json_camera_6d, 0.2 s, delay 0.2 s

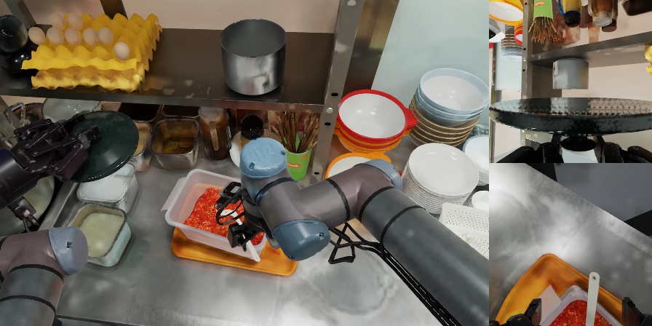R 39 176 804, 3 60 80, -92 33 -22, 88. L -271 -63 592, 64 -59 48, -76 -49 42, 38. Camera 957, -5 -60 -80
{"right": {"position": [0.039, 0.176, 0.804], "rotation": [0.395, 0.729, -0.559, -0.918, 0.332, -0.216], "gripper": 0.088}, "left": {"position": [-0.271, -0.063, 0.592], "rotation": [0.008, 0.638, 0.770, -0.765, -0.492, 0.416], "gripper": 0.038}}

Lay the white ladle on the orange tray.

{"right": {"position": [0.025, 0.193, 0.805], "rotation": [0.411, 0.713, -0.567, -0.910, 0.354, -0.215], "gripper": 0.088}, "left": {"position": [-0.271, -0.063, 0.592], "rotation": [0.008, 0.638, 0.770, -0.765, -0.492, 0.416], "gripper": 0.000}}
